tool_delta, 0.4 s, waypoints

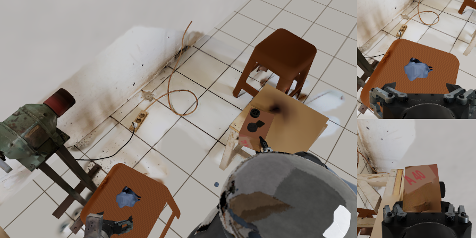R 338 1006 526, -24 1 97, 0 -100 1, 69. L -219 991 225, 8 81 58, 99 0 -13, 102. Camera 1594, 0 84 54, 100 0 0

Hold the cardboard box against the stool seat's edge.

R492488504500500499459 L499500500500500500501
